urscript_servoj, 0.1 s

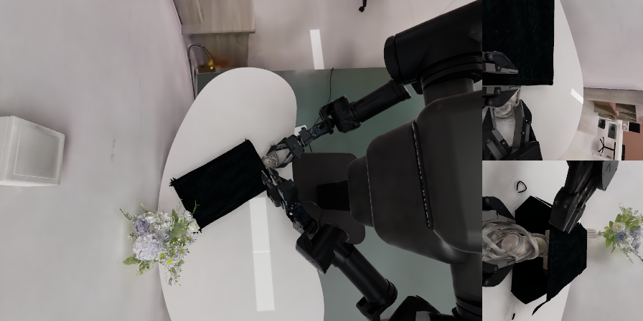R joints 43 -19 15 -89 0 -31 8, 206 -133 36, 81 50 -30, 52 -85 0, 49. L joints 22 22 -41 -120 -8 26 -18, 238 -73 100, 43 -76 -49, -87 -49 0, 17. Camera 333 23 894, 0 -18 -98, -100 1 0
servoj([0.7459, -0.3336, 0.2662, -1.5608, -0.0004, -0.5366, 0.1317]) # right
rq_move(137) # right
servoj([0.3851, 0.3906, -0.7073, -2.0857, -0.1414, 0.4568, -0.3070]) # left
rq_move(214) # left

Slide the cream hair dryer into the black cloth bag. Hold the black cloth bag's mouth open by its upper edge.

servoj([0.6749, -0.3132, 0.2892, -1.5485, -0.0068, -0.5000, 0.1355]) # right
rq_move(234) # right
rq_move(254) # left
